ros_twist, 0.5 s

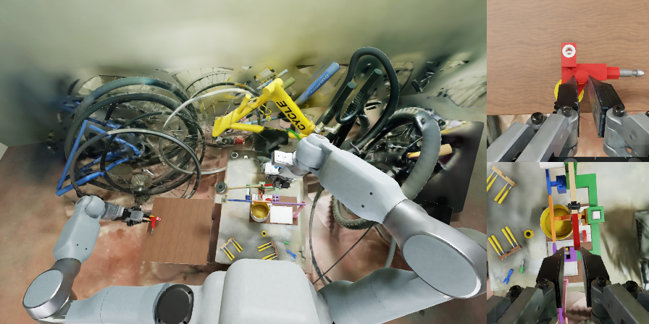R 408 -62 354, 4 26 -96, 100 -5 2, 16. L 312 526 55, 6 -48 -88, -100 3 -8, 11. Camera 79 34 1187, 46 3 -89, 5 -100 -1

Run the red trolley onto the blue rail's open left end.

right_twist: {linear: {x: -0.032, y: -0.032, z: -0.007}, angular: {x: 0.10, y: 0.07, z: 0.02}}
right_gripper: {position: 0.018}
left_twist: {linear: {x: -0.015, y: -0.139, z: 0.029}, angular: {x: -0.14, y: 0.05, z: -0.12}}
left_gripper: {position: 0.000}
